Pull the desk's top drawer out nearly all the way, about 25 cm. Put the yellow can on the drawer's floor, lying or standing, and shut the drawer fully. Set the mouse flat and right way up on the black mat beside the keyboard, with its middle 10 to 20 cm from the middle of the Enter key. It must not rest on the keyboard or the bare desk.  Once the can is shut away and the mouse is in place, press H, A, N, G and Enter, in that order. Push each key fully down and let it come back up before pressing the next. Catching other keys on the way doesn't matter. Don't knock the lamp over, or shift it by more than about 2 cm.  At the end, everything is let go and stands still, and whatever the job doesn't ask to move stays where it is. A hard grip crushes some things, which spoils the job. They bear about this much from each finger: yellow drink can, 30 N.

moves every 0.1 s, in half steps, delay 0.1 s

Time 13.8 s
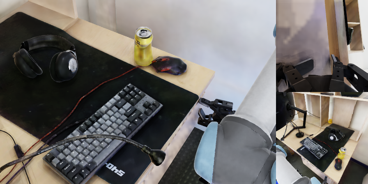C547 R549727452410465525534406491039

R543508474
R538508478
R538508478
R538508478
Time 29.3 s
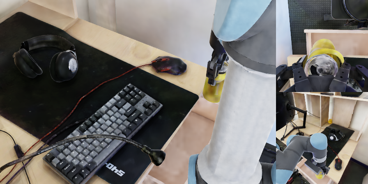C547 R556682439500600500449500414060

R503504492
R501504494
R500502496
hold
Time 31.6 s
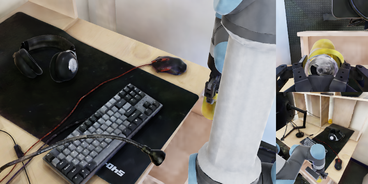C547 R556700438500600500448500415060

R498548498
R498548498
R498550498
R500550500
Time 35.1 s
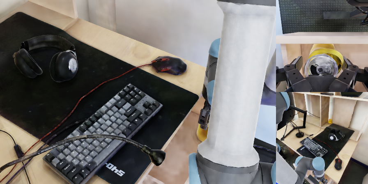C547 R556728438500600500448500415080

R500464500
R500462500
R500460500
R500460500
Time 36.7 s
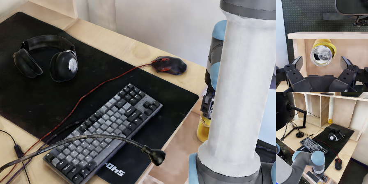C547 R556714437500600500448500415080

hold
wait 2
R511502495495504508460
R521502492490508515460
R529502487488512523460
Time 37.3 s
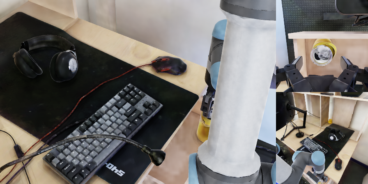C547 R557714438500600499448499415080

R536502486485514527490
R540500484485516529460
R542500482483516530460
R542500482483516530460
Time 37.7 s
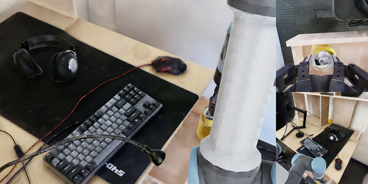C547 R561714436490599494444489418041

R542500482483518530460
R542500482483518530466
R542500482483518532479
R542502482481518532494
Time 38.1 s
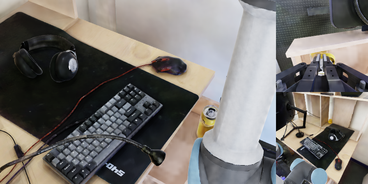C547 R566714434477596488441476423004

R542504482480518534500
R542508484478520538500
R540514486478522540500
R535520490475524544499
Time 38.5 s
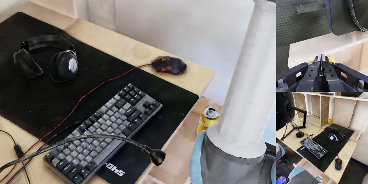C547 R571715432461590482440459431001

R533526491473526546499
R527532495473526547499
R522538498471528547499
R518540502473528547499
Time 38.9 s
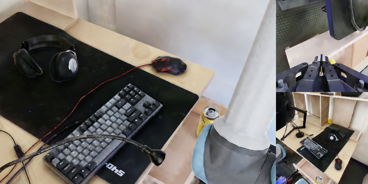C547 R575718431443579477443441443001

R514542503473526547499
R512544505473526547499
R509544507473526547499
R503544510473526547499
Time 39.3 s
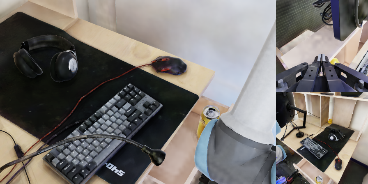C547 R576722431428565476449427455001

R499542514471528547499
R490538517473526546499
R482534520473526544499
R476530522476524540499
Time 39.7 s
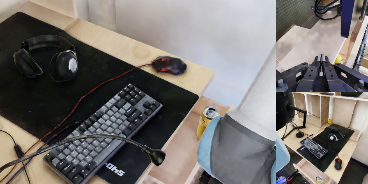C547 R576727433415547478460414469001

R471526523478522538499
R469524525478520536499
R467522525478520534499
R465522527478520534499
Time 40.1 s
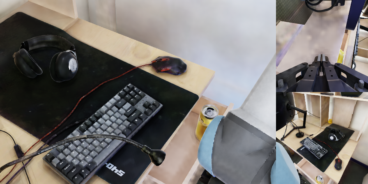C547 R573730436407531482472406480001

R465522527480520534499
R463522526481518532499
R463520526483518532499
R463520526483516528499
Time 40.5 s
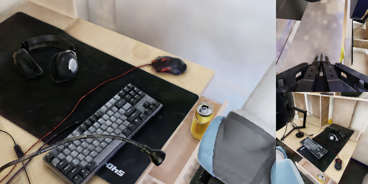C547 R569732439402517488484402490001

R461518526485514525499
R461516526488512521499
R459516526488510517499
R459514526491508513499
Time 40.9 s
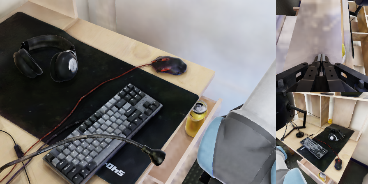C547 R565734442400506493495400496001

R457512524493506511499
R457510524495504508499
R455508524497502506499
R455508524
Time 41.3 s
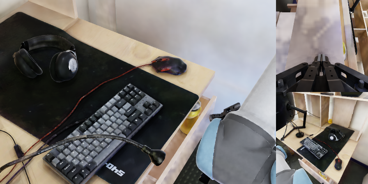C547 R560735445400501495499400499001

R455508526
R455508526
R455508526
R453508523
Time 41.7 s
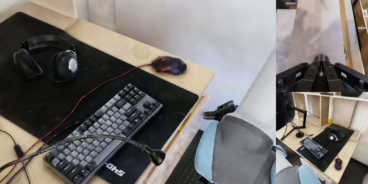C547 R555736448400500495500400500001

R458506522
R458506522
R458506522
R455504524
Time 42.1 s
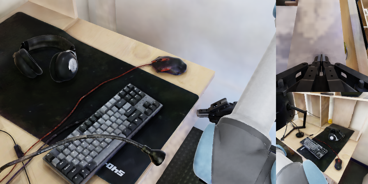C547 R550736451400500495500400500001

R455504524
R455504524
R455504524
R455504524
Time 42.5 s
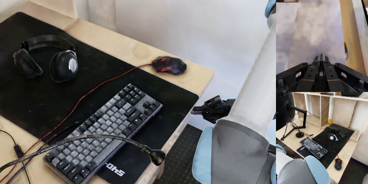C547 R545736454400500495500400500001

R458504522
R458504522
R458504522
R456504522
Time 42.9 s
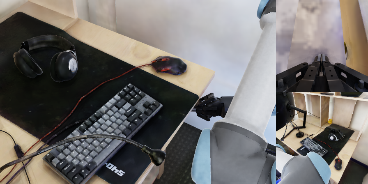C547 R540736458400500495500400500001

R455504524
R455504524
R455504524
R455504524
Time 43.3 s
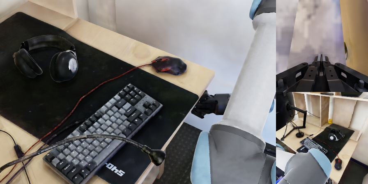C547 R535736460400500495500400499001

R458504522
R458504522
R458504522
R458504522
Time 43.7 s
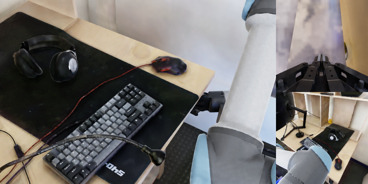C547 R530736463400500495500400499001

R455504524
R455504524
R458504522
R462504518
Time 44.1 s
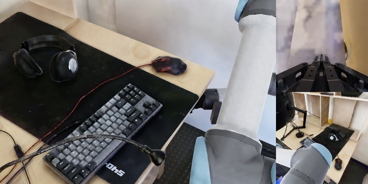C547 R525736467400500495500400499001

R466504517
R473504513
R477504510
R481504508
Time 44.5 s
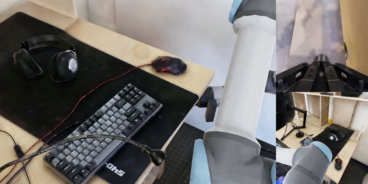C547 R521736469400500495500400499001

R485504505
R488504503
R490506503
R492506501
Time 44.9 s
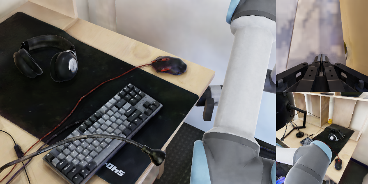C547 R520736470400500495500400499001

R492506501
R494504501
R494504499
R494504499
R494504499
R505508494500502500540
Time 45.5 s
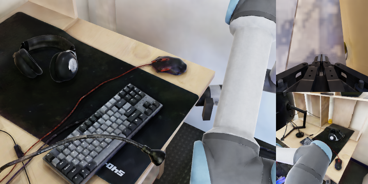C547 R519736470400500495500400500001

R515510488500502500540
R524514482500502500540
R532516477498500500540
R537516474498500500540
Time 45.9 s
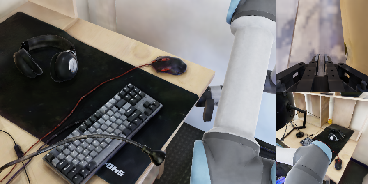C547 R520737469400500496500400499019

R541516472498500500540
R541518472498500500540
R539516474498502500540
R539516474498502500538
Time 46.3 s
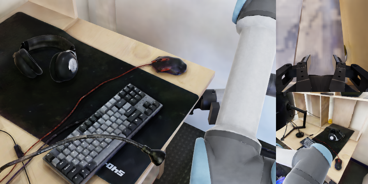C547 R525738466400500495500400499053

R539516474498502500525
R541516472498500500511
R541518472
R541518472
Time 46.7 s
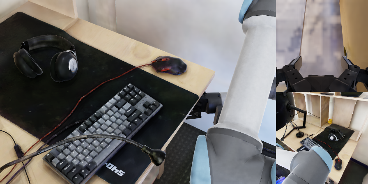C547 R529740464400500496500400500084

R541518472
R539516474
R537514476
R531512477
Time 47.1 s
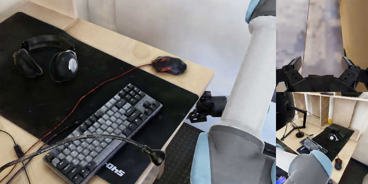C547 R534741461400501495499400500085

R528512479
R524512480
R522512482
R522510484
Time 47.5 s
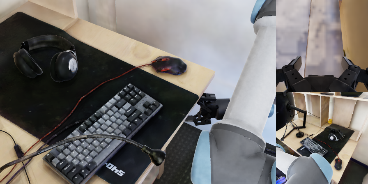C547 R538742459400501495499400500085

R520510484
R518510486
R516510486
R515508488
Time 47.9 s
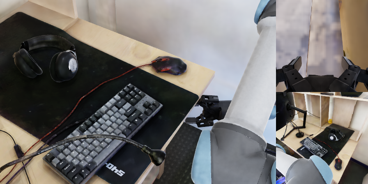C547 R540743457400501495499400500085

R513508487
R513508489
R511508489
R509506491
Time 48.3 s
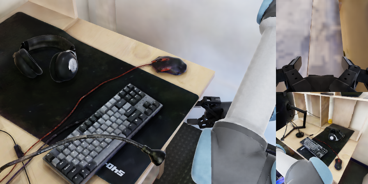C547 R542743456400501495499400500085

R509506491
R509506491
R507506491
R507506491
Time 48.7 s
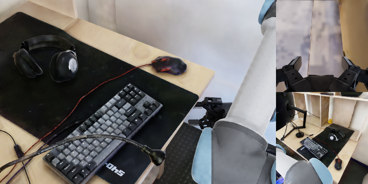C547 R543744456400501495499400500085

R507506491
R507506491
R507506493
R507506493
